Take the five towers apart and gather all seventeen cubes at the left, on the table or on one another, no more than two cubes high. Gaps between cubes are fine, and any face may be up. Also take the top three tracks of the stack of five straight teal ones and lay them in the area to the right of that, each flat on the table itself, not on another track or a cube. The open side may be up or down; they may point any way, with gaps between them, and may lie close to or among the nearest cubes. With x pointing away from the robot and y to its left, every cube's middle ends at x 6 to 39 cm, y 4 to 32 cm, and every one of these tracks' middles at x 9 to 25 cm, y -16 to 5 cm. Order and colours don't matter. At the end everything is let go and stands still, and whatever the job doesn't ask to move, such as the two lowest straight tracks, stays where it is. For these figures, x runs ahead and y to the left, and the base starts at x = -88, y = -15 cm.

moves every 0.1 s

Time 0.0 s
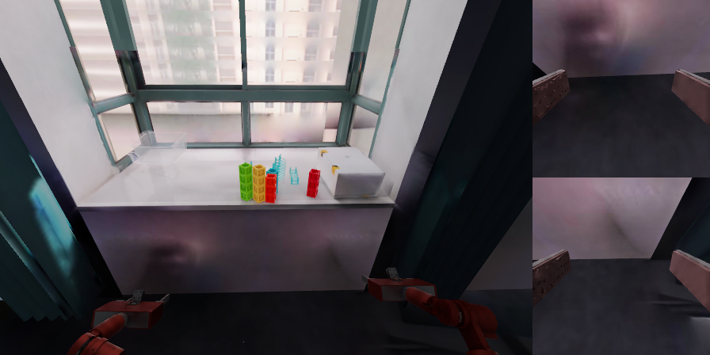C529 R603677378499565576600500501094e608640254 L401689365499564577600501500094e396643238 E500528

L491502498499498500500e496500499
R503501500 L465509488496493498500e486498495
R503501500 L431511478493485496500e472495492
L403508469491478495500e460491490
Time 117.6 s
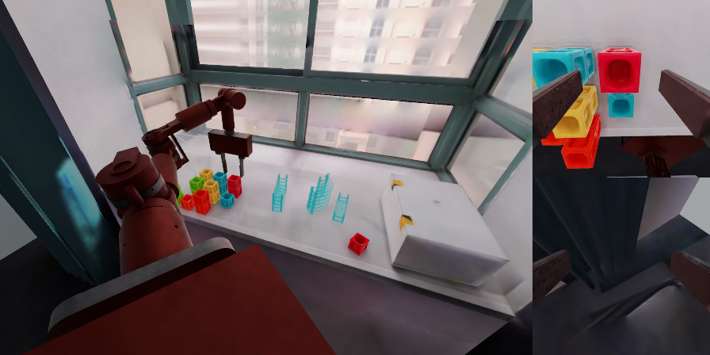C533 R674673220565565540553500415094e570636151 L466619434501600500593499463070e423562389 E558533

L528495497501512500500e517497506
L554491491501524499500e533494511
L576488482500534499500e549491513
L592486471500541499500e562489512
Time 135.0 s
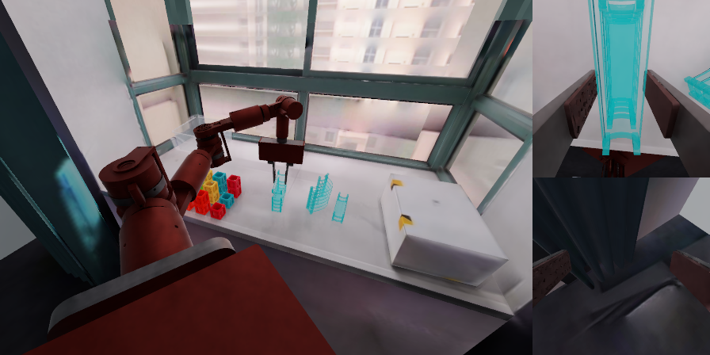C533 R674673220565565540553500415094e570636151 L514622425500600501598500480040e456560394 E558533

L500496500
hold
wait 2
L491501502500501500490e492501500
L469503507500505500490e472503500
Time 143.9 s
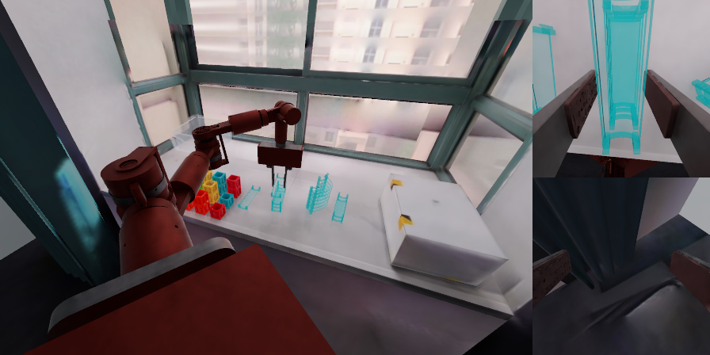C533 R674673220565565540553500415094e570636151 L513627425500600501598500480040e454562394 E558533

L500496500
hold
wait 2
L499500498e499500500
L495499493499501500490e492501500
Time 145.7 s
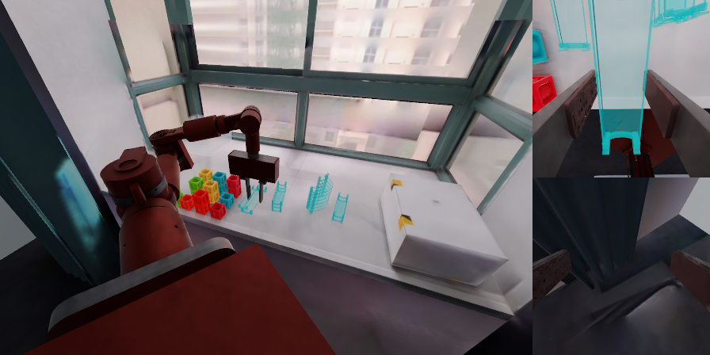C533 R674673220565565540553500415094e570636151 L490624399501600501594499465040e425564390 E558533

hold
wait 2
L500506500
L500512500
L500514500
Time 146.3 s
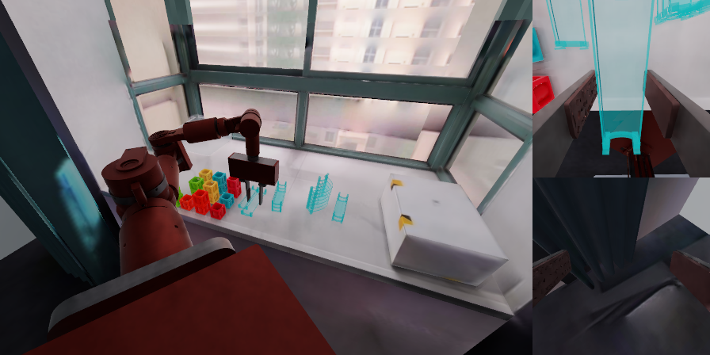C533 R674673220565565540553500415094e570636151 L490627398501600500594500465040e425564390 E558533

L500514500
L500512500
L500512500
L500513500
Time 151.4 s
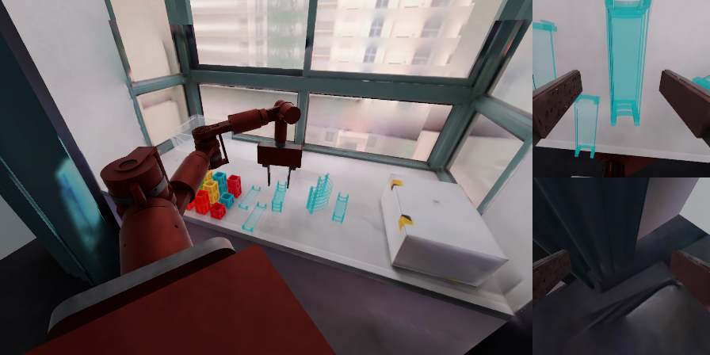C533 R674673220565565540553500415094e570636151 L513627424500600500598500480070e454562394 E558533

hold
hold
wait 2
L501506500
L503512500
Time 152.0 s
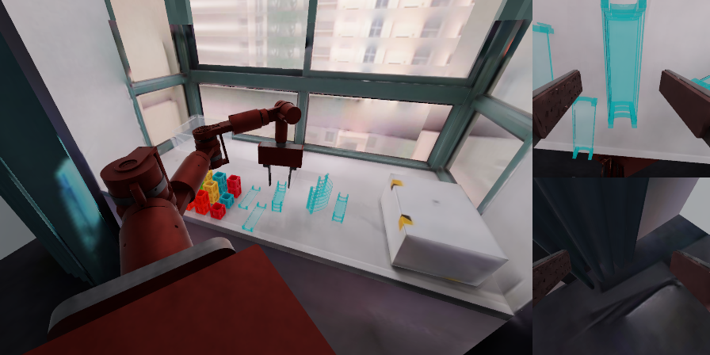C533 R674673220565565540553500415094e570636151 L514628424501600500598499480070e455562394 E558533

L503514499
L502510499
L501510500
L500511500
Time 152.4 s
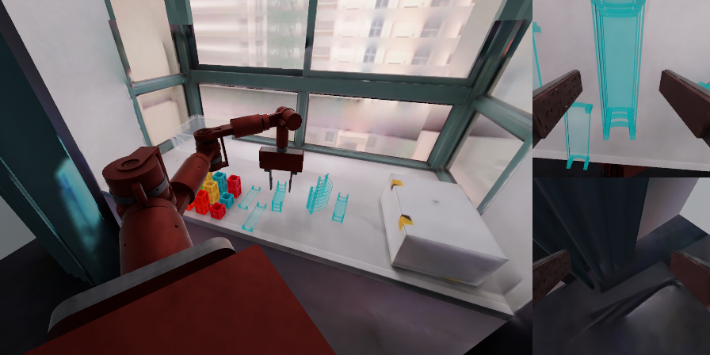C533 R674673220565565540553500415094e570636151 L514632424501600500598499480070e455564394 E558533

L499511500
L500509500500501500485
L500507500500501500485
L500504500500500500468
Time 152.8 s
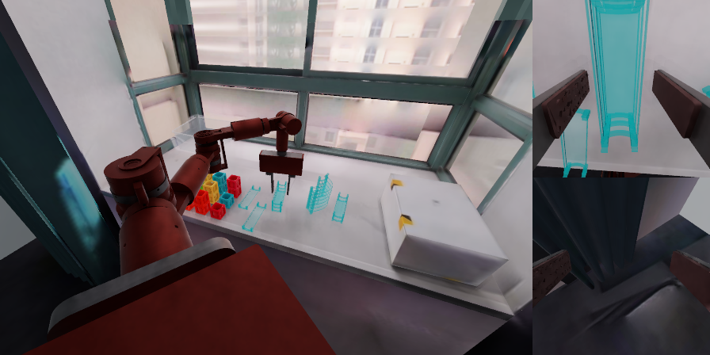C533 R674673220565565540553500415094e570636151 L514636424501600500598499479050e455565394 E558533

L500501500500500500473
L500500500500500500487
L499500500500500500491
L500501500500500500491
L500501500500500500491
L500494500
L500488500
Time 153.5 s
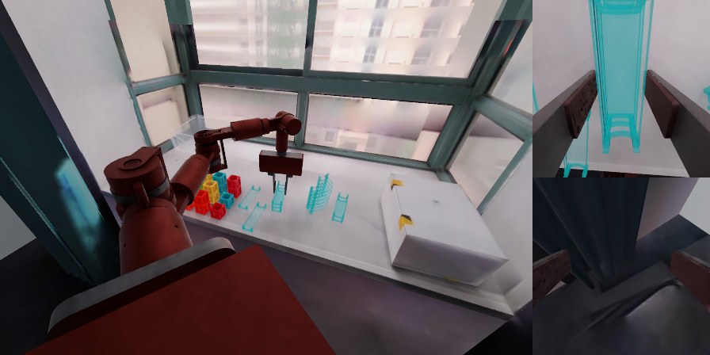C533 R674673220565565540553500415094e570636151 L514635425501600500598499479040e455565394 E558533

L500486500
L500486500
L500485500
L500486500
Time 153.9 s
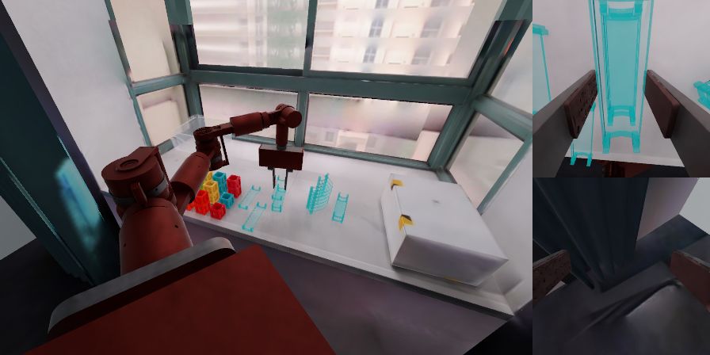C533 R674673220565565540553500415094e570636151 L514629425501600500598500479040e455563394 E558533

L501493500
hold
hold
hold
L501500497500502500490e499500500
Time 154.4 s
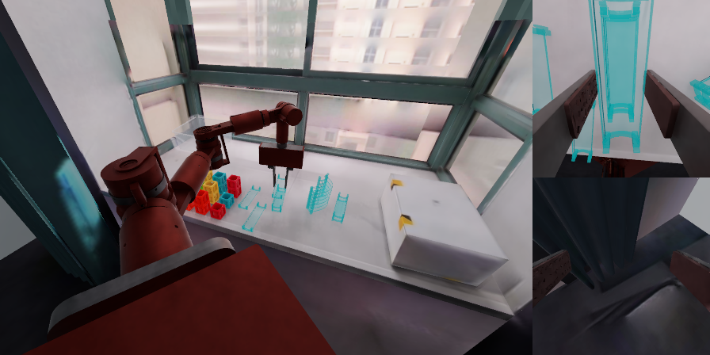C533 R674673220565565540553500415094e570636151 L514628425501600500598499479040e455562394 E558533

L503502488501508500490e496501500
L504504476501515500490e491502500
L503506465501521500490e489502500
L501507457500525500490e487503500
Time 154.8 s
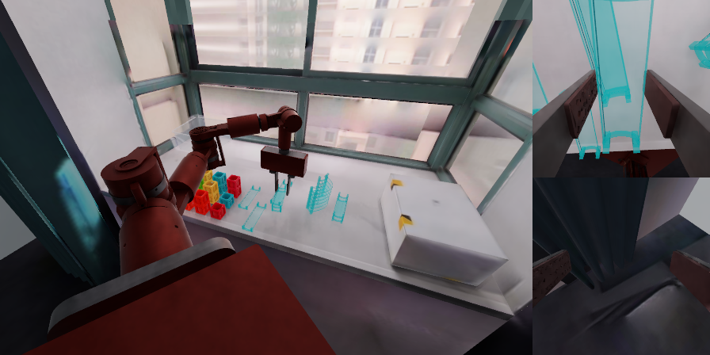C533 R674673220565565540553500415094e570636151 L516629413501600502589500455040e452562394 E558533

L497508453500526500490e486503500
L493508452500526500490e486502499
L491507456499523501490e488502499
L491506465499518501490e491502499
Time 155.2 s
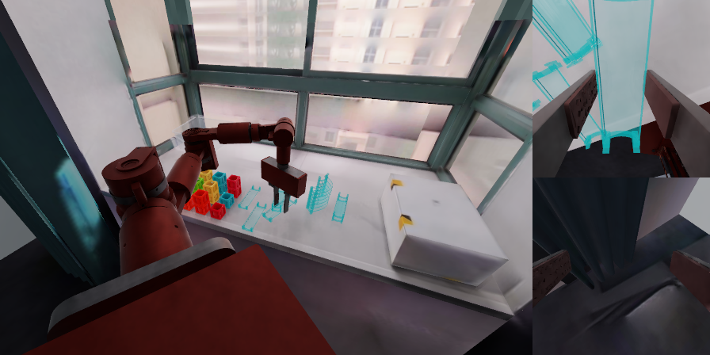C533 R674673220565565540553500415094e570636151 L513632394501600501568500427040e447563394 E558533

L493504479500511500490e493501499
L497502492500504500490e496500500
hold
hold
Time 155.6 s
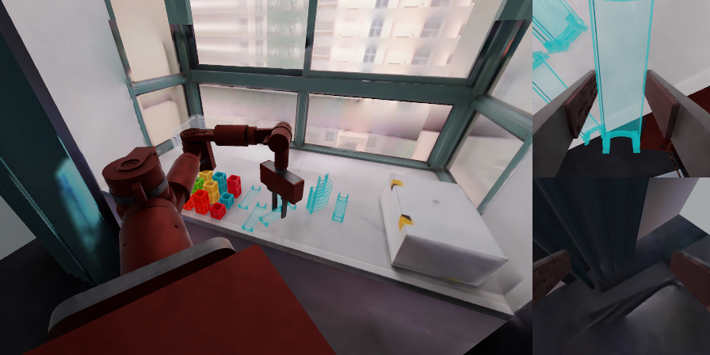C533 R674673220565565540553500415094e570636151 L512633390500600501563500422040e445564394 E558533

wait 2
L500506500
L500512500
L499514500
L499510500
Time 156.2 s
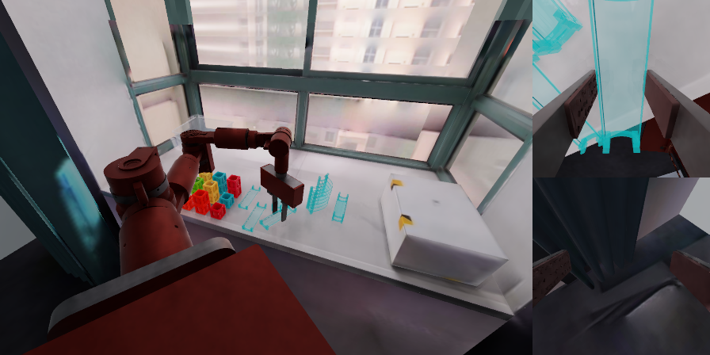C533 R674673220565565540553500415094e570636151 L512637390501600500563500422040e445565394 E558533

L500510500
L500511500
L500512500
L500511500
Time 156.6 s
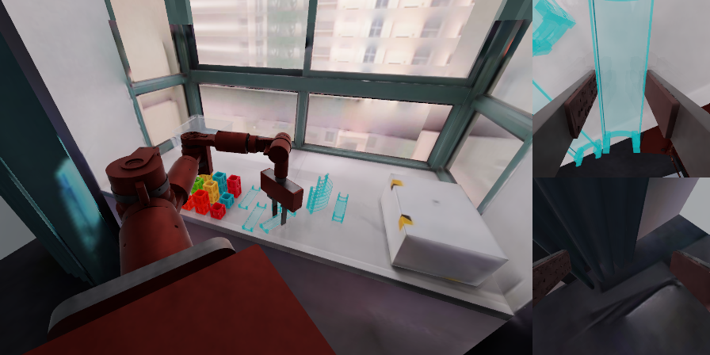C533 R674673220565565540553500415094e570636151 L512641390501600500563500422040e445566393 E558533

L500507500
L499505500
L500506500
L500504500500500500514e500507499
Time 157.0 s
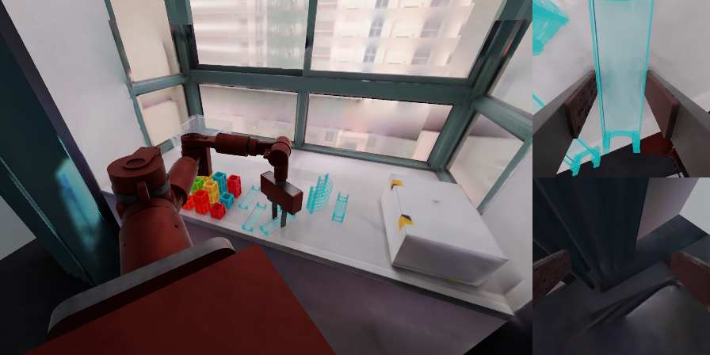C533 R674673220565565540553500415094e570636151 L512644390501600500563500422043e445567393 E558533

L500501500500500500513e499506499
L499501500500500500506
hold
hold
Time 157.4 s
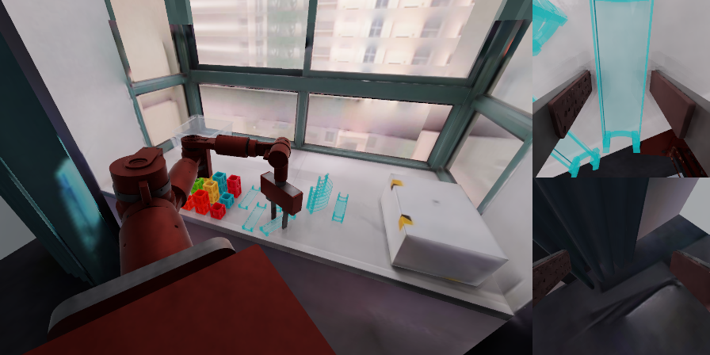C533 R674673220565565540553500415094e570636151 L512644390501600500563500422052e445568393 E558533

hold
L500494500
L500488500
L501485500
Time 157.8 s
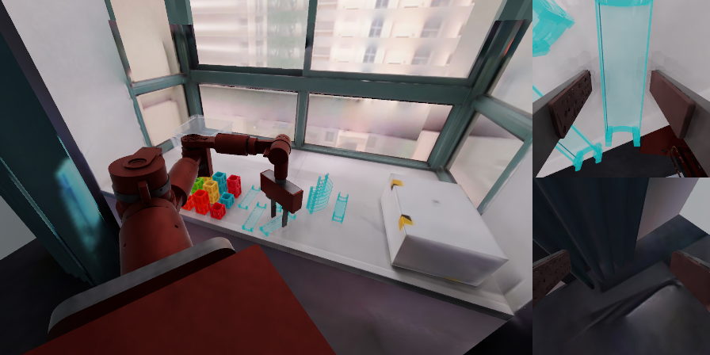C533 R674673220565565540553500415094e570636151 L512641390501600500563500422052e445568393 E558533

L500486500500500500517
L500486500500500500517
L500492500500500500506
L500497500
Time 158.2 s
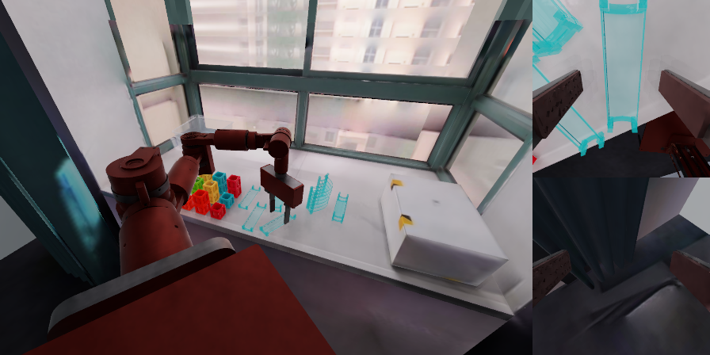C533 R674673220565565540553500415094e570636151 L512637390501600500563500422069e445566394 E558533

hold
hold
L500490510501500500500e500497500
L496464531503499501500e502488501
L488434549505498501500e502478502
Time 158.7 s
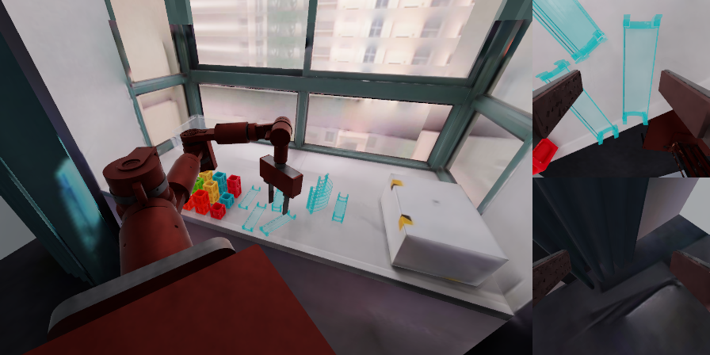C533 R674673220565565540553500415094e570636151 L510627399499600503563503422069e445563394 E558533

L479414550503498500500e501472501
L471411537499499499500e500471500
L470424520496501498500e499474499
L479452508496502498500e499483499
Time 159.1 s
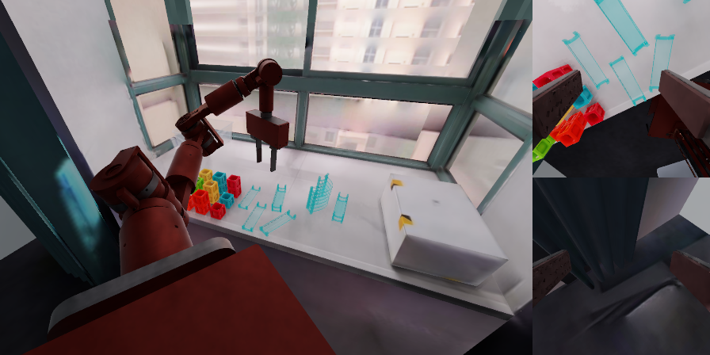C533 R674673220565565540553500415094e570636151 L499594412500600502563501423069e445553394 E558533

L492480502e500493500
L499496500
hold
hold
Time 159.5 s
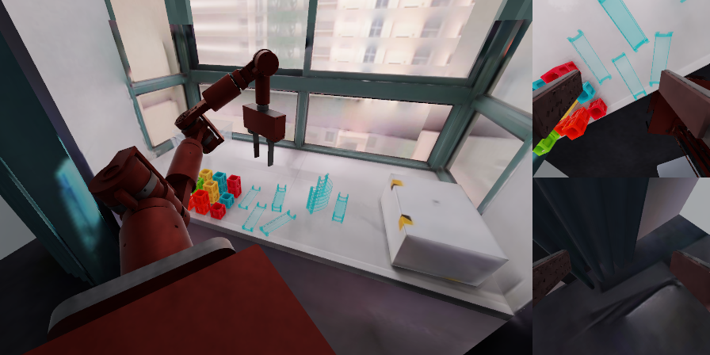C533 R674673220565565540553500415094e570636151 L497591412501600501563500422069e445551394 E558533

hold
hold
hold
hold
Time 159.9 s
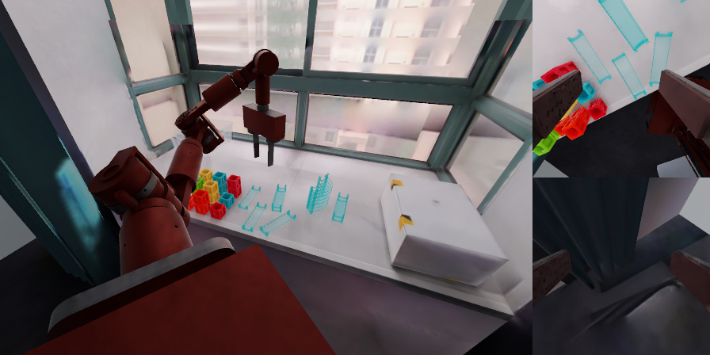C533 R674673220565565540553500415094e570636151 L497591412501600501563500422069e445551394 E558533

hold
hold
hold
hold
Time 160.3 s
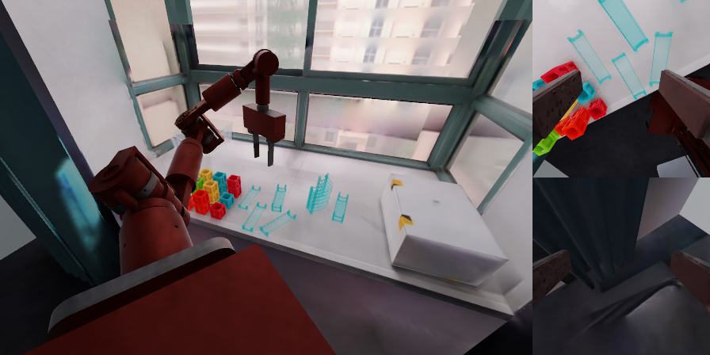C533 R674673220565565540553500415094e570636151 L497591412501600501563500422069e445551394 E558533

hold
hold
hold
hold
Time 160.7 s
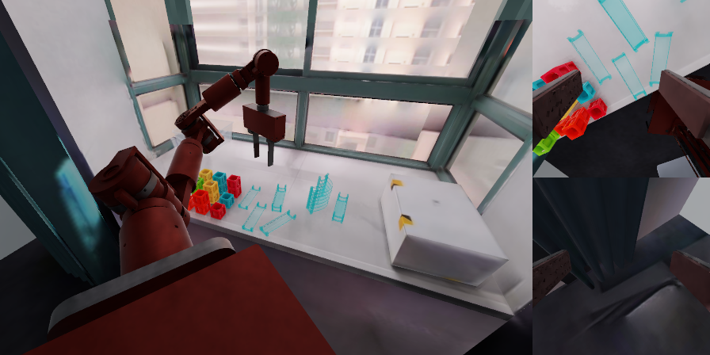C533 R674673220565565540553500415094e570636151 L497591412501600501563500422069e445551394 E558533

done
